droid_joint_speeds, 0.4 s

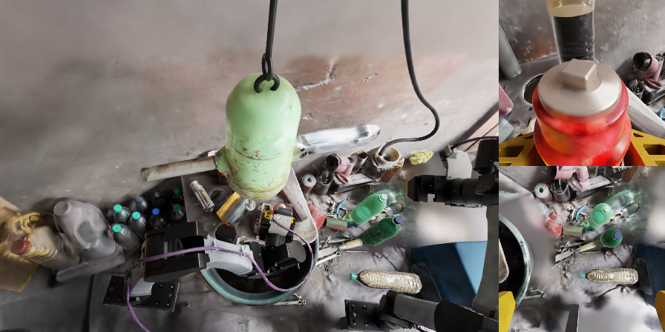R joints -13 77 97 -84 -6 -12, 271 -403 314, 46 1 -89, 2 -100 0, 93. L joints -76 117 62 16 -64 -34, 253 -34 105, 95 -11 -28, -12 -99 -3, 46. Camera -100 47 947, 53 3 -85, 9 -100 2

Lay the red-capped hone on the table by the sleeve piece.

[0.00, 0.00, 0.00, 0.00, 0.00, 0.00, 0.00, 0.01, -0.01, -0.01, 0.01, 0.01, 0.01, 1.00]
